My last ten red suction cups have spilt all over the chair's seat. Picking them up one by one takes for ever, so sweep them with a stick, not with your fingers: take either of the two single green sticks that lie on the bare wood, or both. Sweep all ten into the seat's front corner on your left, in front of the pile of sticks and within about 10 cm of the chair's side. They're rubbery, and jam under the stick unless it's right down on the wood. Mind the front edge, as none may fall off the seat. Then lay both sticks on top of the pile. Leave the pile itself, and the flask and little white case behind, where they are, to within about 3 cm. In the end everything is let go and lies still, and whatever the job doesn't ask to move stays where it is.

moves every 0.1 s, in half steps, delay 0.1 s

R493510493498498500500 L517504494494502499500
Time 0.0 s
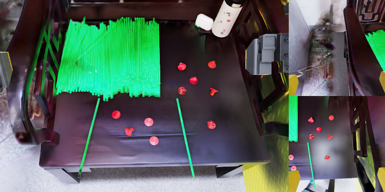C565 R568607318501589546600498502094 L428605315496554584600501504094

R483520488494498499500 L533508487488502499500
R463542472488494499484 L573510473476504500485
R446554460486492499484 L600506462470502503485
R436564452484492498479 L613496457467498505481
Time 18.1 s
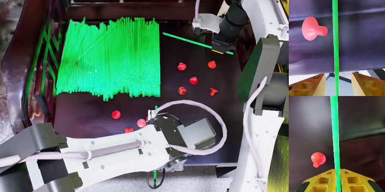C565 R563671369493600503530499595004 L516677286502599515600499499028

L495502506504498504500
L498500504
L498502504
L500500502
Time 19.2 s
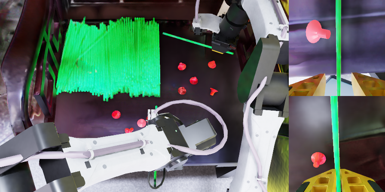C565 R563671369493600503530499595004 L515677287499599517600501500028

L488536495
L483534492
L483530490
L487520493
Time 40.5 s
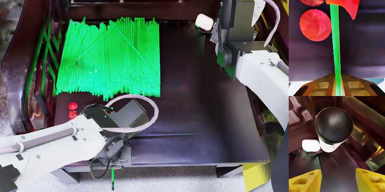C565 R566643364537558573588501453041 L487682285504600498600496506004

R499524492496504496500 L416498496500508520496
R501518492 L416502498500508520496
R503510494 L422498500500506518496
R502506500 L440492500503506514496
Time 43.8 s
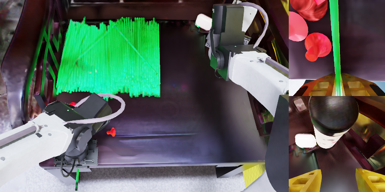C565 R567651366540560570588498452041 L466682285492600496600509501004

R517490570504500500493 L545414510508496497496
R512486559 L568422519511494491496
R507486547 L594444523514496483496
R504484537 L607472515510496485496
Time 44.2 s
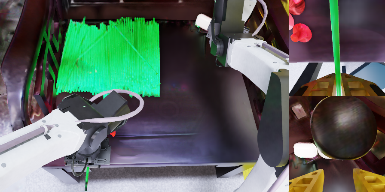C565 R569653375540560570588498452034 L475673285492600497600508500004

R505482535 L610492507503494486496
R505484533 L586512504501492488496
R505484533 L563522508503492488496
R505486531 L533526507501492492496
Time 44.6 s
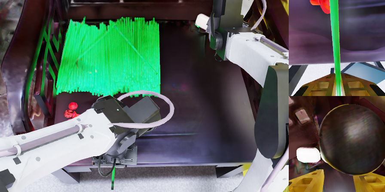C565 R568652378539560570588498452034 L490675285496600498600504499004

R505484533 L518528506500494496496
R505484533 L506522501
R505484533 L498516498
R505486531 L498506498
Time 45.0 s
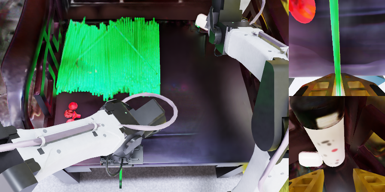C565 R568652382539560570588498452034 L493680286498600498600502502004

R505486531
R505486527
R506486523
R506486517
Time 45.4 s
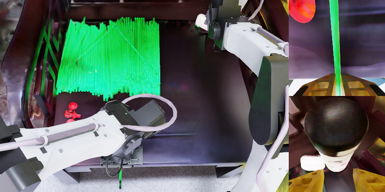C565 R568652384539560570588498452034 L493681286498600498600502502004

R507486515
R507488515
R507488515
R507488513 L502496500
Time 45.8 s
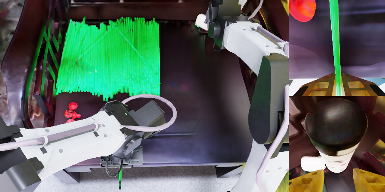C565 R568652385539560570588498452034 L493681286498600498600502502004

R505490509 L502496500
R503494506
R500498504 L502496500
hold
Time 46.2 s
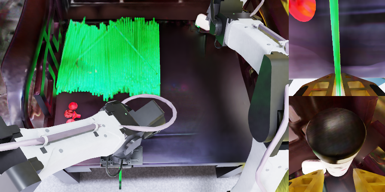C565 R569650387540559570588498452034 L493681285498600498600502503004

hold
hold
hold
hold
hold
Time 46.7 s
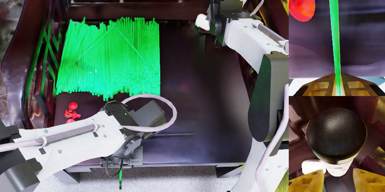C565 R569650387540559570588498452034 L493681286498600498600502503004

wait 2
R495494487 L498502500494500499496
R492490479 L498510500490500499496
R484480456 L486512497490500499496
R480470434 L470516495492500501496
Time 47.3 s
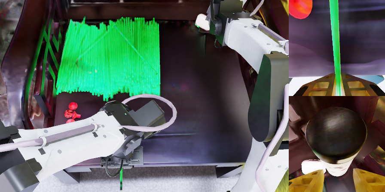C565 R569651386540560570588498452034 L493681285500600497600501503004

R483466444 L472518495494502503496
R477450444508502501500 L476514498
R477454431506502501500 L472514499
R480466438 L470516499
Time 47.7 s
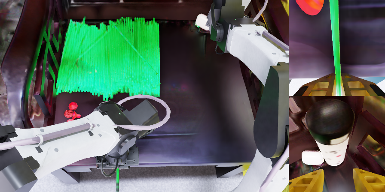C565 R567648378539561569588497453034 L491682284501600495600500504004

R482462442502494502500 L464516498496504504496
R482466436495486506500 L458516498495504506496
R479466428489476509500 L452518497495502510496
R475460431489470511500 L450520495495502512496
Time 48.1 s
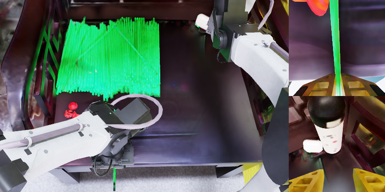C565 R564644370535564569590497456034 L488682285503600494600497504004

R474462433489466513504 L448524495495504514496
R479468432487464513500 L444522495494504516496
R479472432484462515505 L440520494494504518496
R475472431484460515500 L436522496494502520496
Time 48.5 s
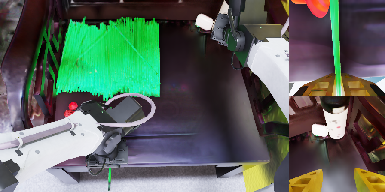C565 R562638359521572567596500470038 L485682285504600494600496503004

R471464431486460515500 L436520498496502520496
R470452435490458515500 L434520496496502522496
R470440441496458516500 L432520495496504522496
R471436447498458516500 L430520495496504524496
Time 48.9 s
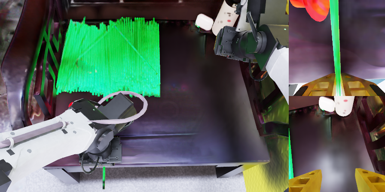C565 R560637347504582557599504487040 L481682286504600494600496504004

R469440447496458516505 L430516495494504523496
R471444447496458516505 L428520493494504523496
R471446447496458516500 L428514493494504523496
R471442445498458516500 L430516493494504523496
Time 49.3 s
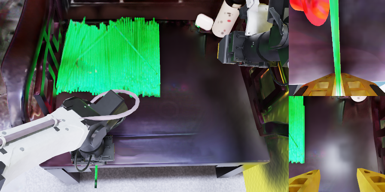C565 R558632337488587547599512504044 L476682286501600493600499504004

R475450465505468511500 L442512492496504522496
R477454470507472511500 L426514493494504523496
R479462466503474510500 L428518495496504522496
R481466466501474510500 L440520494496506520496
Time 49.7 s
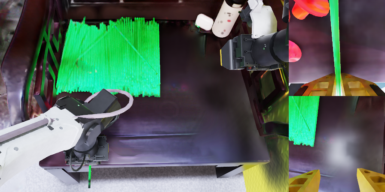C565 R555627330476589539597518517044 L472682286498600493600502505004

R484472480505480509500 L450520493494506520496
R483478484505482507505 L452516493494506520496
R486486483501484506505 L452514493494504518496
R485486484501486506500 L450514493494502518496
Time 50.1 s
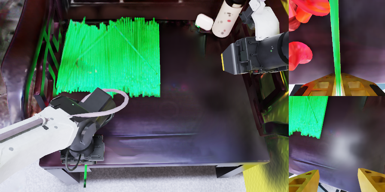C565 R554624327470589535594522525047 L470682287498600493600502503004

R489486487501486506500 L453512491494502518496
R489486485501488508500 L457514492494504518496
R489490485499488508500 L457516490494504516496
R487492487499488506500 L457518490494504516496
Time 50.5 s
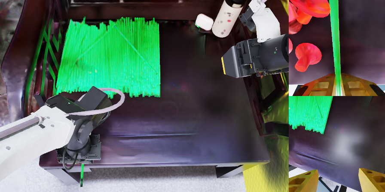C565 R553623324467589532592524530048 L468682287497600493600503504004

R489494493501492506500 L459518490494502516496
R490498499504494504500 L463518488494504516496
R490500499504496504500 L465514489494502516496
R490504501 L465514489492502517496
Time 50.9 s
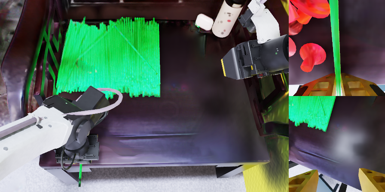C565 R553622323465589530591525532048 L467682287497600493600503503004

R500500500500500500500 L500500500500500500496
R500500500 L500500500
hold
L494502495
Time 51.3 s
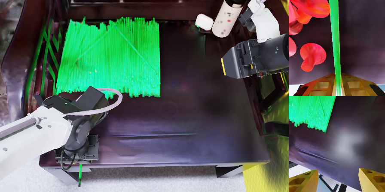C565 R553623324465589530591525533048 L467682287497600493600503503004

R498498498 L494502497
R498498496 L494502497
R498498496 L496502498
hold
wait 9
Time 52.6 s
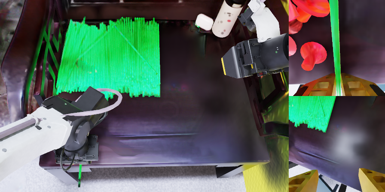C565 R553622324465589530591525533048 L467682287497600493600503503004

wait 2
L504500500
L510500501
L526492503
L540482504
L547442509
L547404515
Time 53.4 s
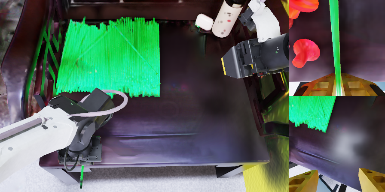C565 R553622324465589530591525533048 L469681285494599491600506501004

L555406558511486493496
L563422595517476490496
L566454627515466493496
L560480641510458497496
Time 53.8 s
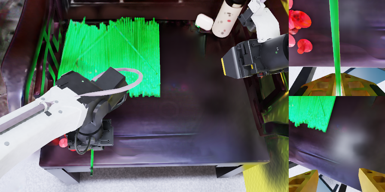C565 R553622324465589530591525533048 L477668294496600494600505507004

L557494652510454499496
L555494654512454499496
L555492658514452501496
L553490658516452502496
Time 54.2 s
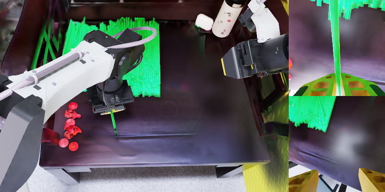C565 R553622324465589530591525533048 L487668319497600496596504528004

L553492660516450502496
L551494660516450502496
L536510624512460499496
L524526585506470497496
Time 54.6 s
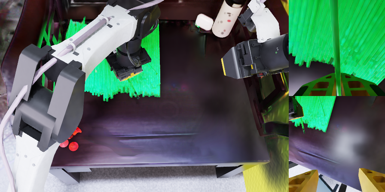C565 R553622324465589530591525533048 L496669344497600500587503549004

L508530541500480498496
L504530522498488496496
L505520513499492494496
L505512509499496494496
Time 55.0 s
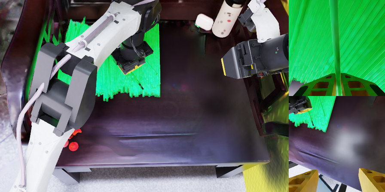C565 R553622324465589530591525533048 L497675350496600498582504557004

L507508509499496494496
L507508507499496494496
L507506509501496494518
L507502509502498496518
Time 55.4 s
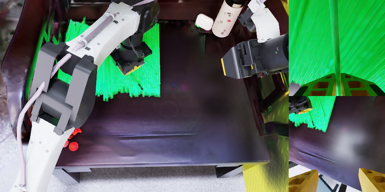C565 R553622324465589530591525533048 L497676350497600497582504557006

L507502509502498496513
L507502507
L505502507
L504500504
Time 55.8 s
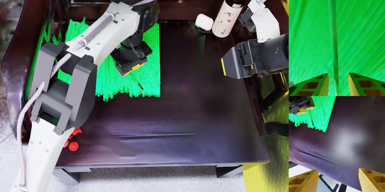C565 R553622324465589530591525533048 L497676351498600498582503557021

L504480504504498500500
L502460504508498505500
L499424494517502510500
L492396479523508514500
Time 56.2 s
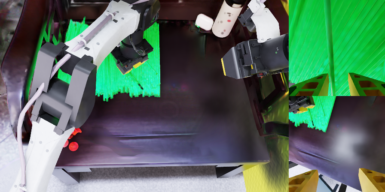C565 R553622324465589530591525533048 L498674352498600499581502559021

L475356445532518517506
L466324416542528518506
L455314403546534519507
L449324403548538521500
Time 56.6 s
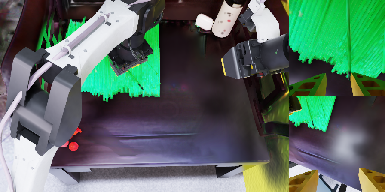C565 R553622324465589530591525533048 L495657342493599511585500553028

L443342402544538524506
L441356402544538526505
L424368410542538526507
L408376415541538528505
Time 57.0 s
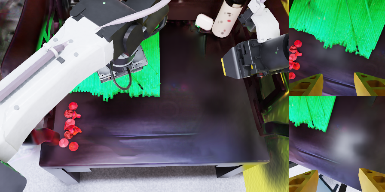C565 R553622324465589530591525533048 L489632326492593535593495536036

L380394432544536526506
L361410444544534524500
L345428459544534522505
L334442470542532524500
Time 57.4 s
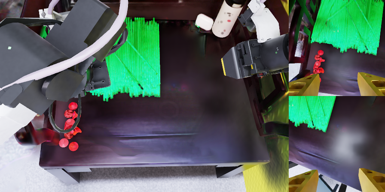C565 R553622324465589530591525533048 L471614315494582557597492521043

L354462472532534525500
L388480471522538526500
L438496478510538521500
L472504481504538517500
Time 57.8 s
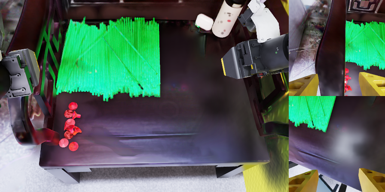C565 R553622324465589530591525533048 L444606312491567573598495517046

L499506488503532512500
L511506489501524508500
L513504491501518506500
L507502491502512504500
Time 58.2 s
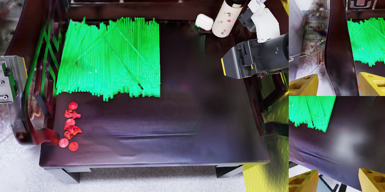C565 R553622324465589530591525533048 L442606311497567575600499506046

L505502490502508504500
L505502490502506504500
L503502492
L502502496
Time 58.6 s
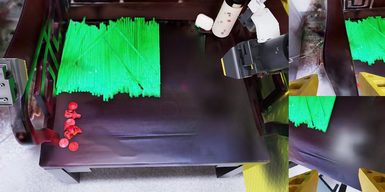C565 R553622324465589530591525533048 L442606311498566575600500503046

hold
hold
hold
hold
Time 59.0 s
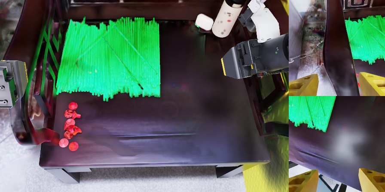C565 R553622324465589530591525533048 L442606310498566575600501502046

hold
hold
hold
hold
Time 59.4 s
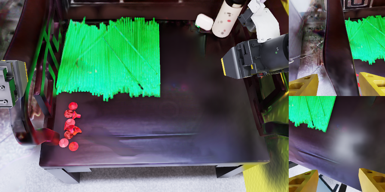C565 R553622324465589530591525533048 L442606310498566575600501502046

hold
hold
hold
hold
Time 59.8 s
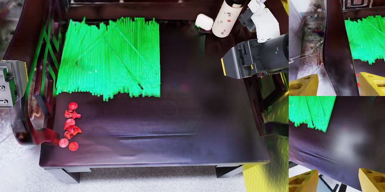C565 R553622324465589530591525533048 L442606310498566575600501502046

hold
hold
hold
hold
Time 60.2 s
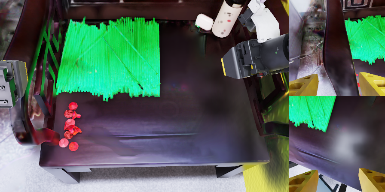C565 R553622324465589530591525533048 L442606310498566575600501502046

done
